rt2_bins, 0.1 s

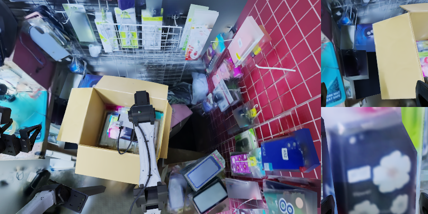R 384 -6 182, 1 17 -99, 98 20 4, 86. L 215 287 431, 75 11 -65, 15 -99 0, 91. Camera 205 -137 963, 37 9 -92, 34 -94 4

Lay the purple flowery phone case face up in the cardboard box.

0 128 126 142 133 119 124 32 128 128 128 128 128 128 19
